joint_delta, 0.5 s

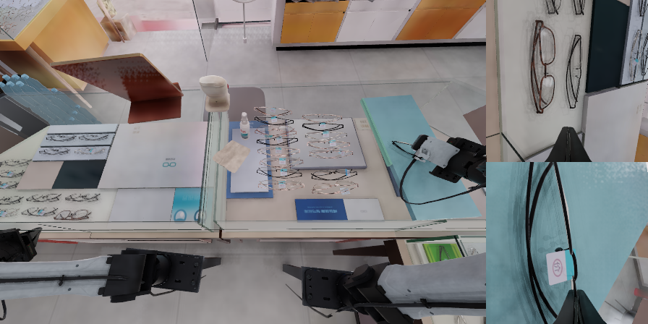R joints -46 107 58 -5 -30 -108, 365 -483 267, 72 -2 -69, 66 -29 70, 2. L joints 96 136 79 -17 39 -14, 59 690 149, 61 29 -74, 74 13 66, 0. Camera 52 0 767, 43 8 -90, 9 -99 -4

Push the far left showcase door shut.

R499512510500493498498 L473506499503535501501
